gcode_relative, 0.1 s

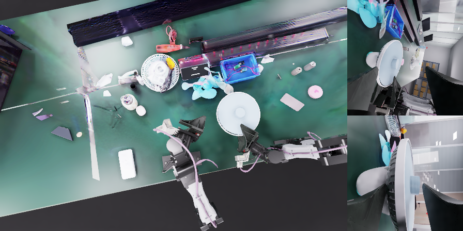R 124 10 129, 69 72 -6, 12 -3 99, 66. L 170 222 253, 84 -43 -34, 25 -25 94, 87. Camera 80 341 1090, 16 -2 -99, -13 -99 0

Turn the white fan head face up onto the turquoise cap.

T1 G91 G1 X-0.6 Y0.6 Z-0.2 A0.0 B0.0 C0.2 S24.2
